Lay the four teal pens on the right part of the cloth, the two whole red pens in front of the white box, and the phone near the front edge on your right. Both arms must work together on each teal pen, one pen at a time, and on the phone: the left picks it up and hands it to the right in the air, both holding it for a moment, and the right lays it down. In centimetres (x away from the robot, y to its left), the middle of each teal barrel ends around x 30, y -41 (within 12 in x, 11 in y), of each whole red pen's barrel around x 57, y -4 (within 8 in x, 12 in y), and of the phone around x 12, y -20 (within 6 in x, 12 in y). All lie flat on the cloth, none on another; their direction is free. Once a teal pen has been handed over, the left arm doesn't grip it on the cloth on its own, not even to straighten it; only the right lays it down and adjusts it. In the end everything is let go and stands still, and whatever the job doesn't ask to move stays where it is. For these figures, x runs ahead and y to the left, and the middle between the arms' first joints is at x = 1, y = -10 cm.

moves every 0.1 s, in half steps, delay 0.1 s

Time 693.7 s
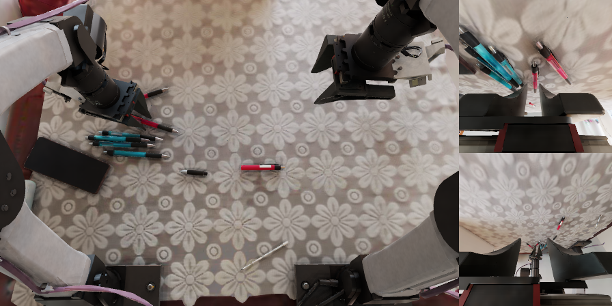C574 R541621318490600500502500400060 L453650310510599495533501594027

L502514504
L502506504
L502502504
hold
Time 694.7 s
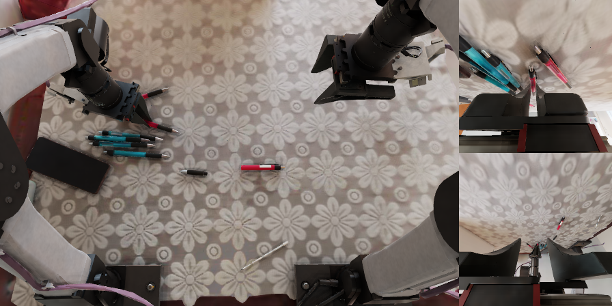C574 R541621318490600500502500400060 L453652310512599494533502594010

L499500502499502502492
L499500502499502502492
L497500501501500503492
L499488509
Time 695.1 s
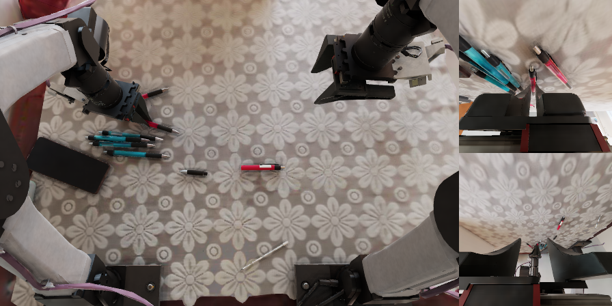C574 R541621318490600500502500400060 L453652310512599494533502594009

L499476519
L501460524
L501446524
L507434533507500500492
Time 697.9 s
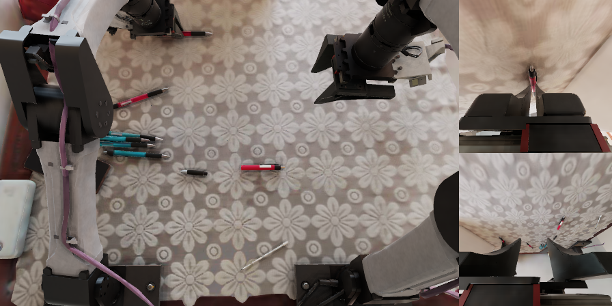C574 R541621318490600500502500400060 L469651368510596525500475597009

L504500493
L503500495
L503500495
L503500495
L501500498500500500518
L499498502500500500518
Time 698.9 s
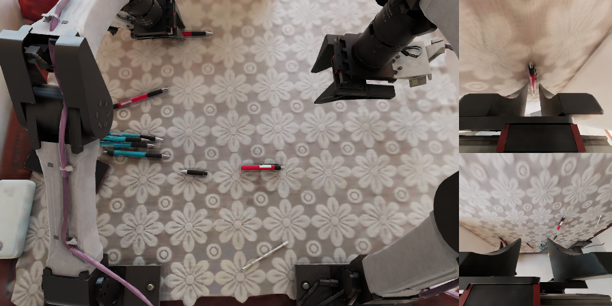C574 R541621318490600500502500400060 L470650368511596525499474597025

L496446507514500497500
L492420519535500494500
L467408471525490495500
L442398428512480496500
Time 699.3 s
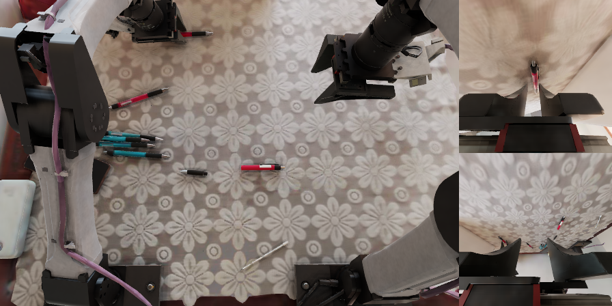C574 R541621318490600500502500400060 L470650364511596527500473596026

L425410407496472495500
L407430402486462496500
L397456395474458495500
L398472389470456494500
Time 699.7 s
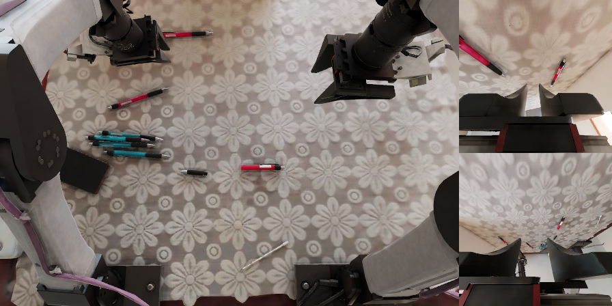C574 R541621318490600500502500400060 L462643343509598518489483598026

L414478409477462494500
L426480427486466493500
L451496465496476492500
L469514492502484494500
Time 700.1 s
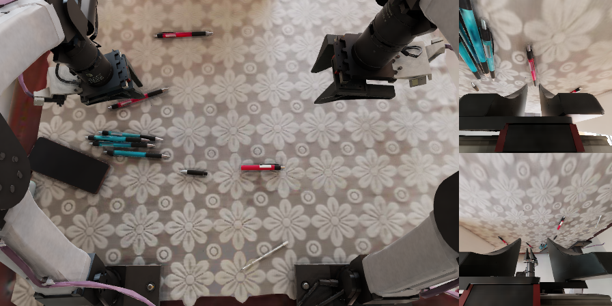C574 R541621318490600500502500400060 L449645323508600499472504596026

L483504511508490496500
L488490518509492497500
L487482523509492497500
L487480523509492497500
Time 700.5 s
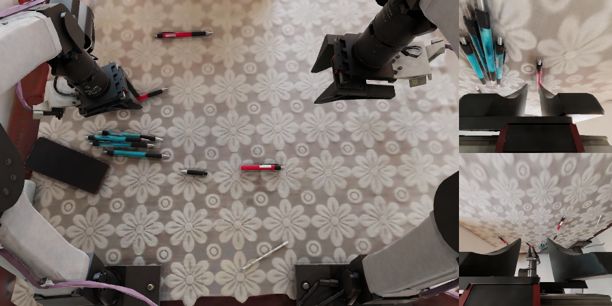C574 R541621318490600500502500400060 L448649320509600497469506595026

L487480523509492497500
L487480523509492497500
L488480521509494497500
L492482519508496498500
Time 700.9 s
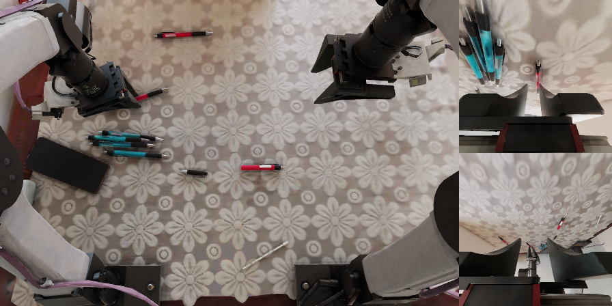C574 R541621318490600500502500400060 L447649321510599497467506594026

L499482516508498498500
L500482514507500500500
L498484513506500499500
L498486511
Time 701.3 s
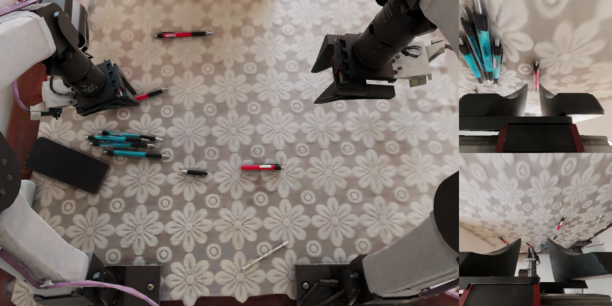C574 R541621318490600500502500400060 L446648322511599499466504594026

L499492504
hold
hold
hold
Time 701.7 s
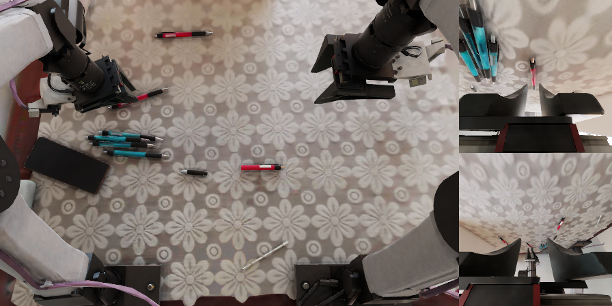C574 R541621318490600500502500400060 L446646323511599501466503594026

hold
L501506496
L504512491
L503518488
L503526488
L504534483494500501500
L504538483493500500500
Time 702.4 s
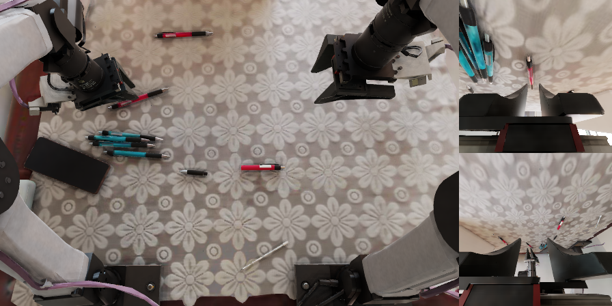C574 R541621318490600500502500400060 L446646325511599505466499594026

L505540482491500499500
L507540483490500501500
L504542479488500499500
L506542477487500498500
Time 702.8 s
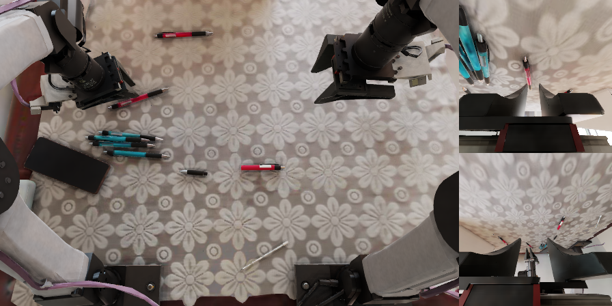C574 R541621318490600500502500400060 L446647326510599507466497594026

L507540476487500498500
L507540476487500498500
L507540476487500498500
L507542476487500498500
L506538477488500499500
L506526484491500499500
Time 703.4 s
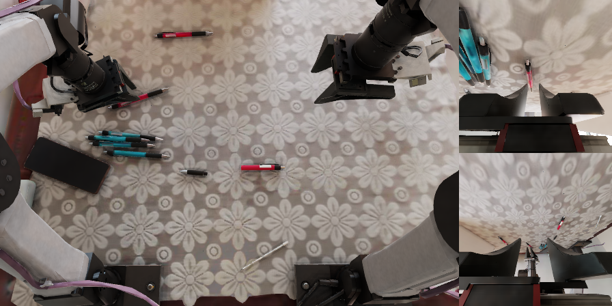C574 R541621318490600500502500400060 L446649324511599504465500594026

L502510494
hold
hold
hold
L500502500500500500474
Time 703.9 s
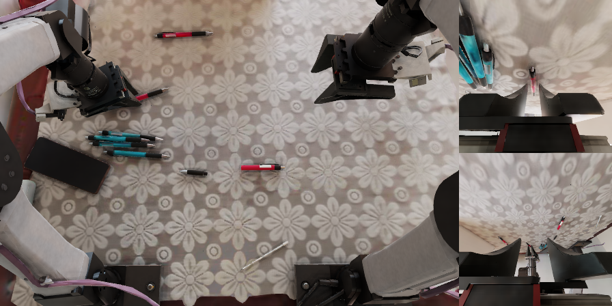C574 R541621318490600500502500400060 L446651323511599501465502594026

L500500500499500502474
L500500500499500502490
L500500500500500500492
L499500502500500500492
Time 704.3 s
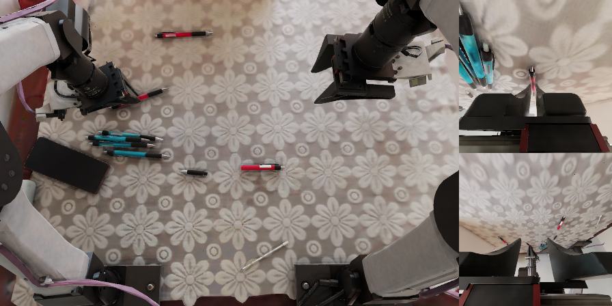C574 R541621318490600500502500400060 L446651323511599501465503594009

L500500500500500500492
L501478513
L502456526
L508434539
L516420549509500501492
L542432571515514503492
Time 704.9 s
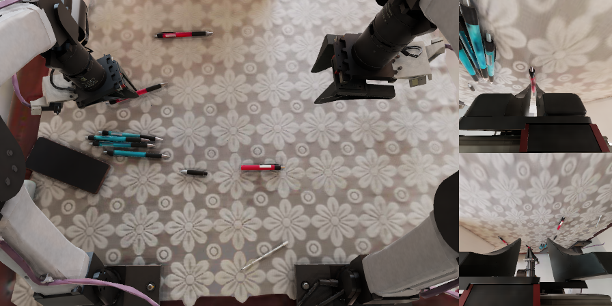C574 R541621318490600500502500400060 L447646325511599498465506593009

L565448594517526504492
L584470609519538503492
L589486612521546504492
L576496599521544504492
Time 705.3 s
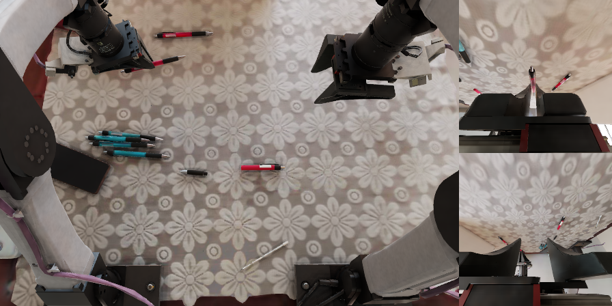C574 R541621318490600500502500400060 L458640340511599504477499597009

L565500587518540505492
L544512560514530504492
L528524548514522504492
L514532529509514504492
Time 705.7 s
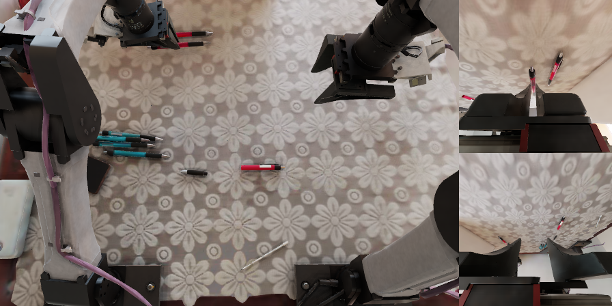C574 R541621318490600500502500400060 L469644353512599508494493600009

L508534524509510504492
L505524518508506503492
L502520508505506503492
L500516500502506504492
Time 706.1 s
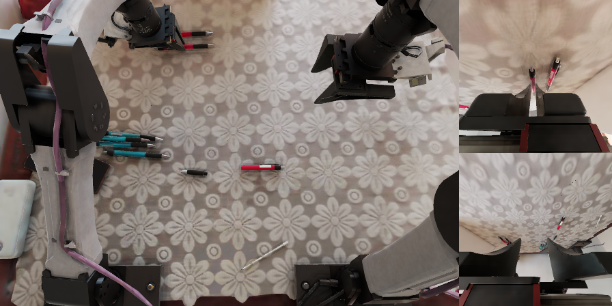C574 R541621318490600500502500400060 L471649357512599511497489599009

L499514497499506504492
L499510497499506504492
L499506497501506506492
L498502499502504504492
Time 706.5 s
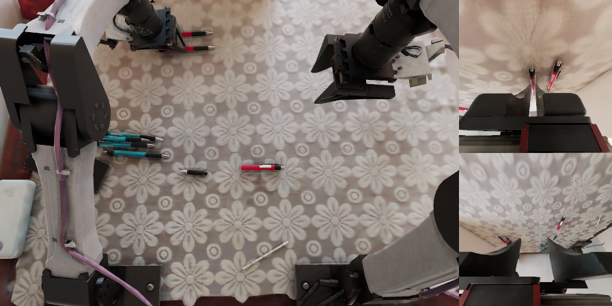C574 R541621318490600500502500400060 L471651357512599510497490599009

L498500499502504504492
hold
hold
hold
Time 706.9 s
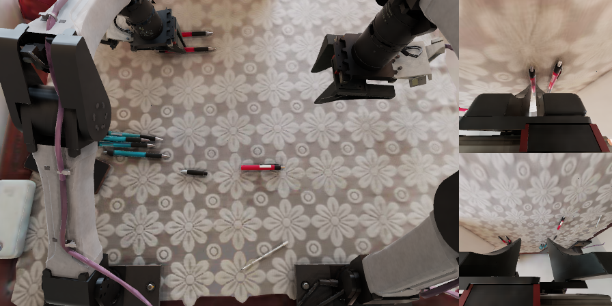C574 R541621318490600500502500400060 L471651356512599510499490599009

L498496499501502503518
L498496499501500503518
L498496499501500503514
L498498496
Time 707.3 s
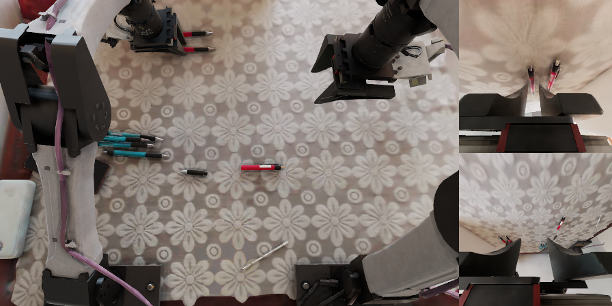C574 R541621318490600500502500400060 L471651357512599512500488599025

L498486499
L501472503
L499446504514500497500
L503424517532500492500
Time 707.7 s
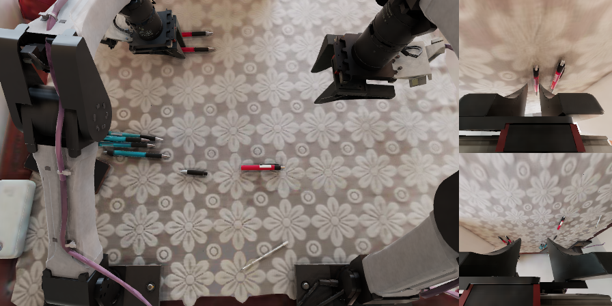C574 R541621318490600500502500400060 L470651355510599509500491600026

L489408473531502489500
L476392436527502489500
L463412403513504492500
L453442390501506491500
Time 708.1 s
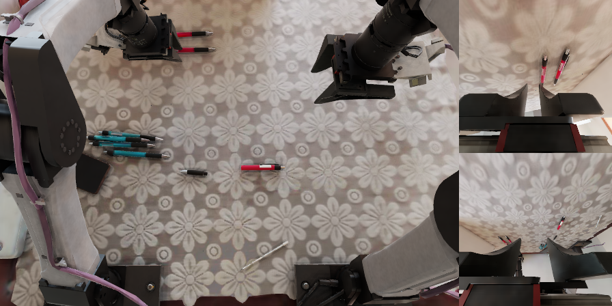C574 R541621318490600500502500400060 L469643347510598519502481598026

L446472382491506492500
L447484381488508492500
L452480381490508493500
L454474381490508493500
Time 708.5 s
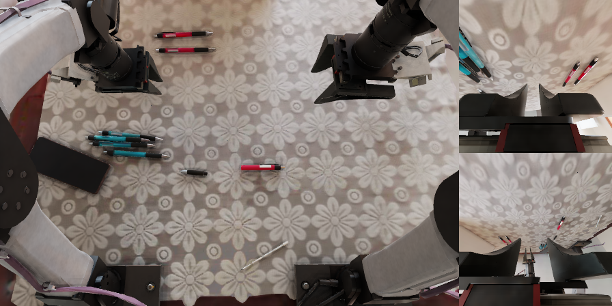C574 R541621318490600500502500400060 L459642324509599510504490599026

L456476379490508493488
L454480381492508494488
L461490400493508496493
L467498420496508495500
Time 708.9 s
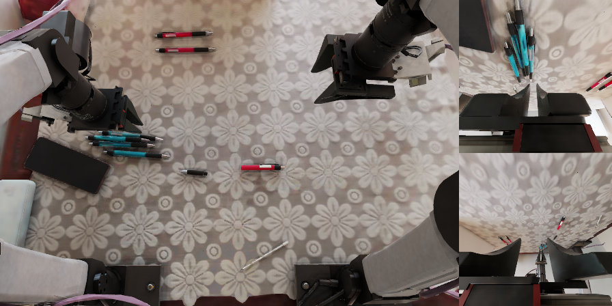C574 R541621318490600500502500400060 L451642301509600498508501600014

L480518458499506494500
L489532483503504495500
L496522502505500496500
L497506508
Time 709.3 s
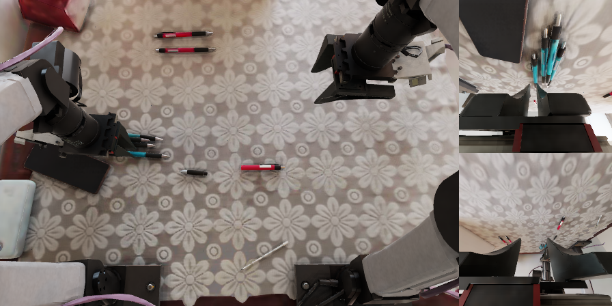C574 R541621318490600500502500400060 L448646291510599495512504599014

L497498512503496495500
L496496514505496496500
L496496514503496495500
L497496512503496495500
L499496512503498495500
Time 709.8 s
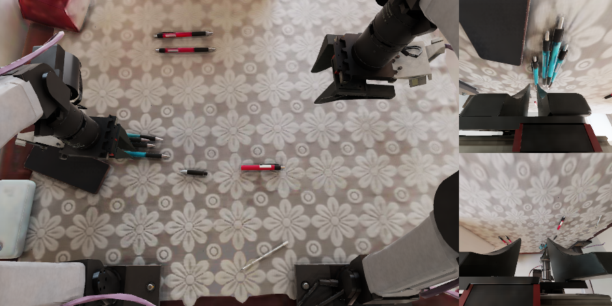C574 R541621318490600500502500400060 L447647291510599495512504599014

L504496512
L503496509
L503496509
L502494508
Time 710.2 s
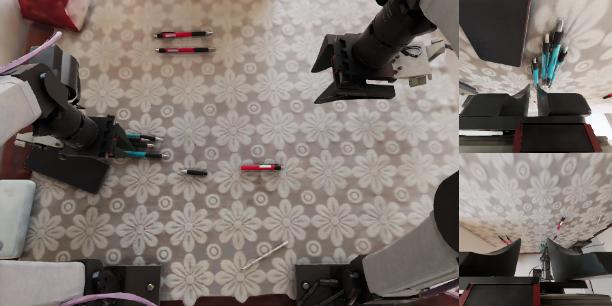C574 R541621318490600500502500400060 L447647291511599495511504599014

L502494508
L500496507
L498496506
L499498504
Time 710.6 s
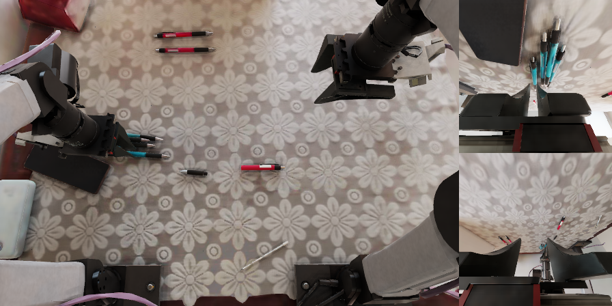C574 R541621318490600500502500400060 L448646292511599496511503599014

hold
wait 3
L498504492499496502500
L497510486499494502500
L499516487500494500500
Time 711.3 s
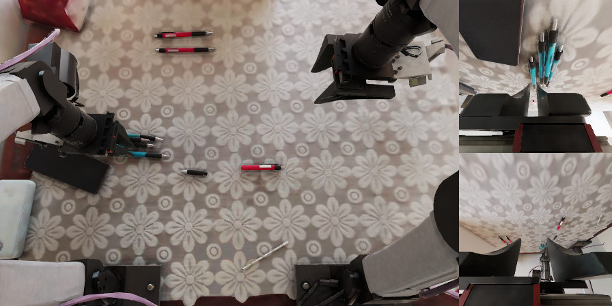C574 R541621318490600500502500400060 L447646293511599497511502599014

L500524486497494501500
L501526484496494499500
L503528485493496500500
L502530482491496499500
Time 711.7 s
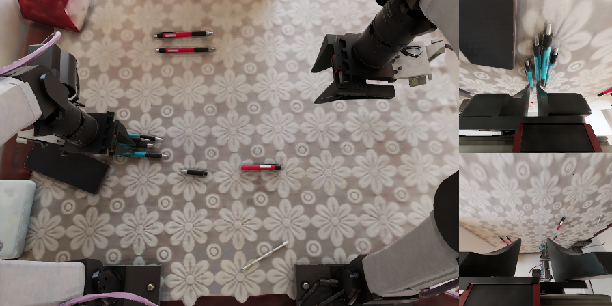C574 R541621318490600500502500400060 L447648294511599500510499599014

L504528483491496499500
L502520482493496500500
L503520481493496500500
L503520478490496501500
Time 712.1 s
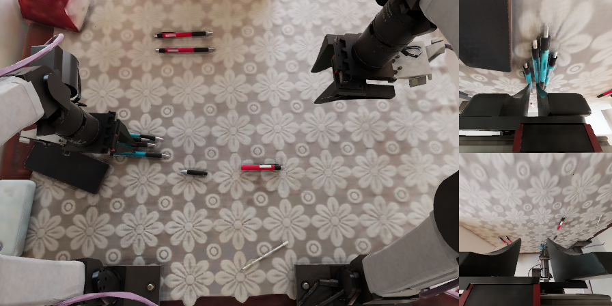C574 R541621318490600500502500400060 L447649295512599500510499599014

L503520478490496501500
L503520478490496501500
L503520478490496501500
L503520478490496501500
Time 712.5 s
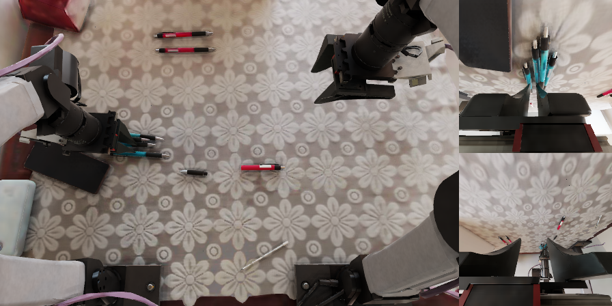C574 R541621318490600500502500400060 L447649295512599500510499599014

L503520478490496501500
L503520478490496501500
L503520478490498501500
L503520478492498502500
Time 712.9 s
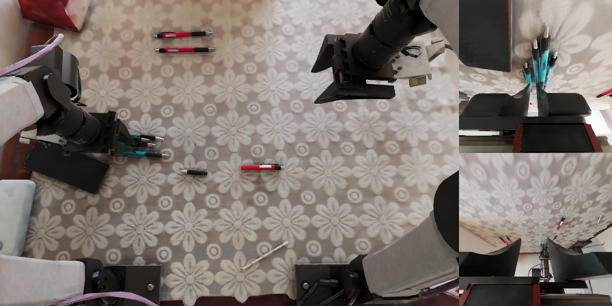C574 R541621318490600500502500400060 L447649295512599500509499600014

L503520478492498502500
L501520477490498501500
L501520477490498501500
L503520478490498501500
L503510481487496501500
L503500485484496502500
L501492477486496500500
L501484469492498502500
L500490478
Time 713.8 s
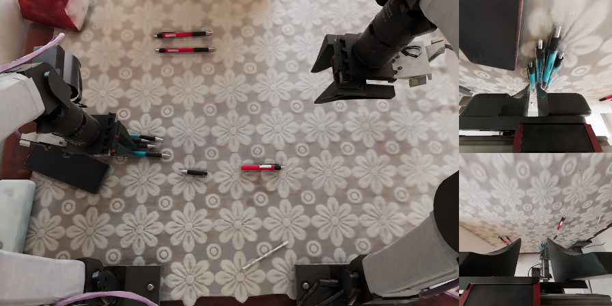C574 R541621318490600500502500400060 L448649293513599494508505600014

L499496483
L499498483
L500496486
L499494487
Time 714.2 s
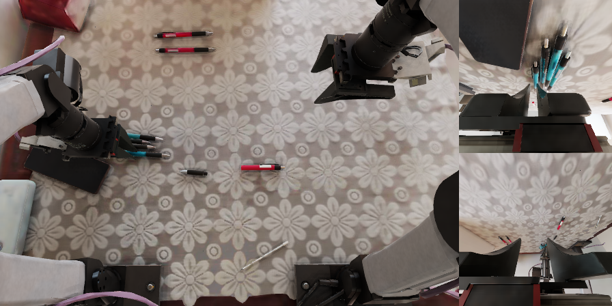C574 R541621318490600500502500400060 L448649291513599493508506599014

L498494489
L498494489
L498494489
L498496492
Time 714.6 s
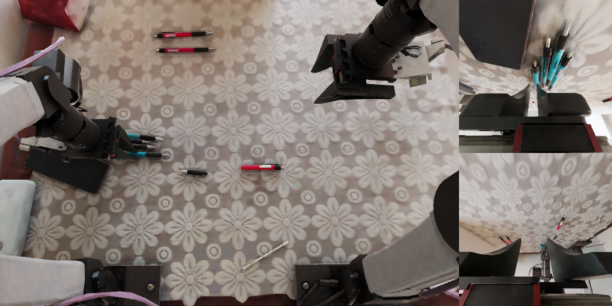C574 R541621318490600500502500400060 L448649290513599493508506599014

L498496496
hold
hold
hold
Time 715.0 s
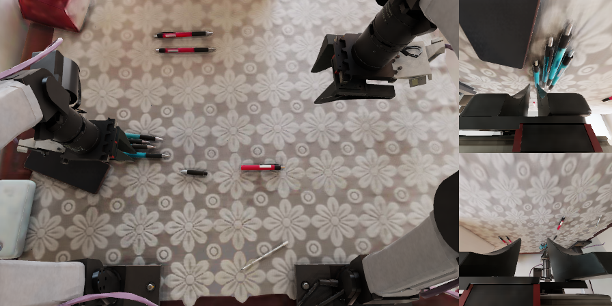C574 R541621318490600500502500400060 L448648290512599494508505600014

hold
hold
L499502497503496499500
L498502496504492501500
L497506501504494501500
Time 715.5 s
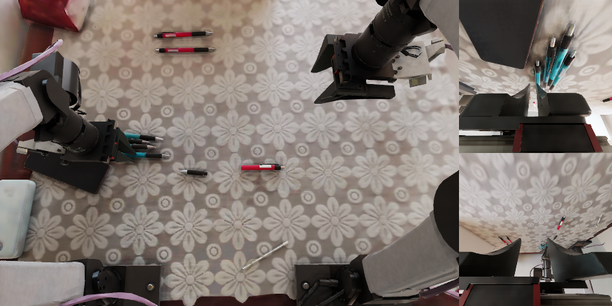C574 R541621318490600500502500400060 L448649289511599494507505600014

L497510508
L498514511
L499518509
L499520509
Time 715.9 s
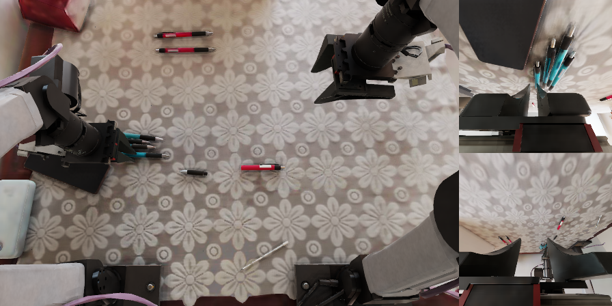C574 R541621318490600500502500400060 L447649290511599497505502600014

L499522509
L501522503494498498500
L501522503494498498500
L501520503494498498500
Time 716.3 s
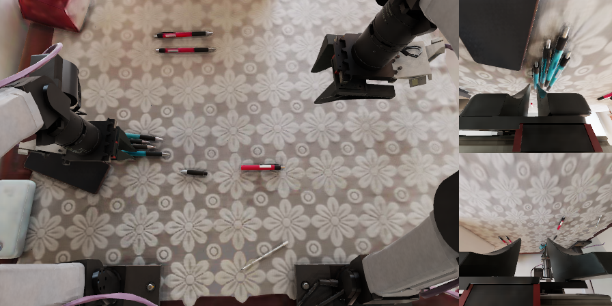C574 R541621318490600500502500400060 L447649291511599499505500600014

L500520500494498498500
L500520500494500498500
L502520501494500498500
L502520501494500498500
L500520500494500498500
L500520500494500498500
L502520501494500498500
L500520500494500498500
L500520500494500498500
L501520503494500498500
L499512504491500499500
L500502507489500498500
L500492507489500498500
L498482511
L497492515
L497504519
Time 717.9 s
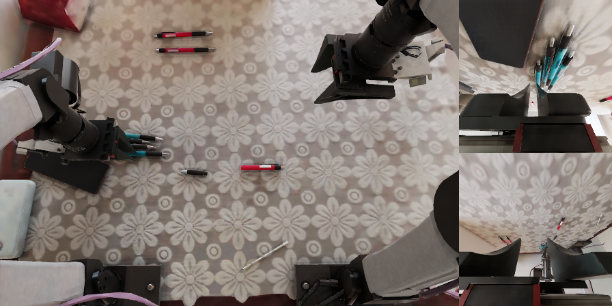C574 R541621318490600500502500400060 L447648290512599494505505600014

L497508515
L498508513
L498506513
L499506512
